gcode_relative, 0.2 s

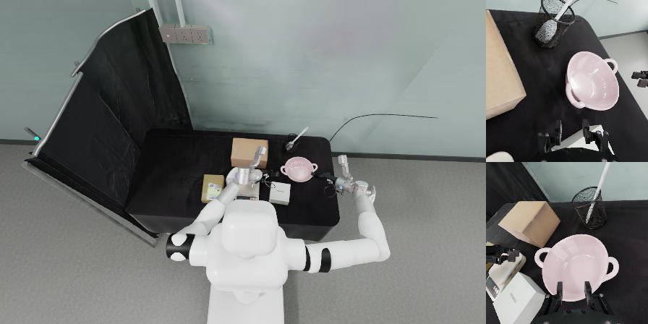R 509 -355 126, 55 69 -48, 53 -73 -44, 33. L 502 -122 109, 45 -65 -61, -42 -76 50, 33. Camera -150 8 1377, 49 3 -87, 9 -100 1

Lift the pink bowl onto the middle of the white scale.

T1 G91 G1 X15.6 Y-9.7 Z2.6 A3.9 B4.5 C-4.4 S36.9
T2 G91 G1 X8.7 Y-7.3 Z4.1 A-3.2 B4.8 C5.7 S37.2
